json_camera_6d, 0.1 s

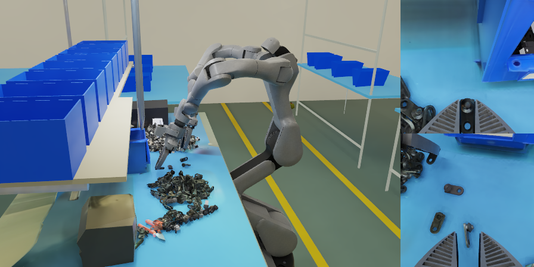R -91 66 2023, -20 98 -5, -50 -6 86, 31. L -214 163 1859, -45 86 24, -14 -33 93, 18. Camera 841, 0 -94 -34
{"right": {"position": [-0.091, 0.066, 2.023], "rotation": [-0.843, -0.195, -0.501, -0.500, -0.060, 0.864], "gripper": 0.031}, "left": {"position": [-0.214, 0.163, 1.859], "rotation": [-0.883, -0.384, -0.271, -0.141, -0.335, 0.932], "gripper": 0.018}}

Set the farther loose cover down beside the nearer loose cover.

{"right": {"position": [-0.091, 0.066, 2.023], "rotation": [-0.843, -0.195, -0.500, -0.499, -0.061, 0.865], "gripper": 0.032}, "left": {"position": [-0.213, 0.154, 1.855], "rotation": [-0.882, -0.384, -0.273, -0.142, -0.335, 0.931], "gripper": 0.009}}
